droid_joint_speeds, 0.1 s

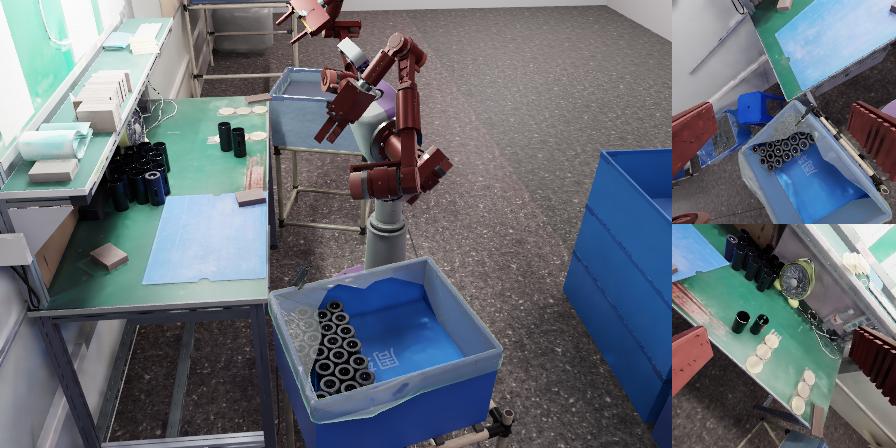R joints 124 20 -15 -112 119 115 8, 256 -472 455, 83 -1 -56, 34 -79 51, 92. L joints -64 47 -38 -110 -115 128 -34, 357 391 432, 63 0 -78, -54 -73 -43, 92. Base. Camera 752 1740 1119, -25 -79 -56, -95 30 0

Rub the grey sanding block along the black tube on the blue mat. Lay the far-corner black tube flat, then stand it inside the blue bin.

[0.00, 0.00, 0.00, 0.00, 0.00, 0.00, 0.00, 0.00, 0.00, 0.00, 0.00, 0.00, 0.00, 0.00, 0.00, 0.00, 0.044, -0.014, 0.00]
